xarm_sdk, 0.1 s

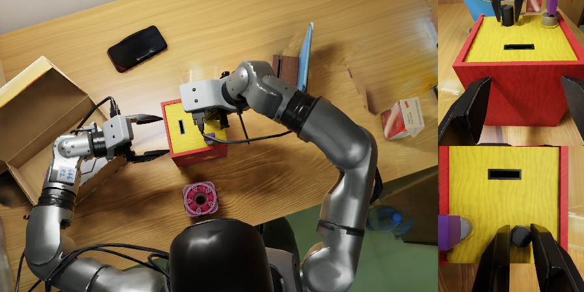R 318 1 144, -3 50 -86, 100 5 0, 15. L 294 97 119, 7 -96 -28, -100 -7 0, 59. Camera 97 10 942, 19 -3 -98, -15 -99 0
right.set_servo_cartesian([318.3, 0.5, 144.2, -179.7, -30.3, 92.6])
right.set_gripper_position(153)
left.set_servo_cartesian([293.9, 96.8, 119.2, -179.5, -73.8, -86.3])
left.set_gripper_position(614)

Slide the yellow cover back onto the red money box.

right.set_servo_cartesian([317.9, 5.1, 143.2, -180.1, -30.2, 92.7])
right.set_gripper_position(0)
left.set_servo_cartesian([294.1, 96.9, 119.0, -179.7, -73.8, -86.1])
left.set_gripper_position(624)
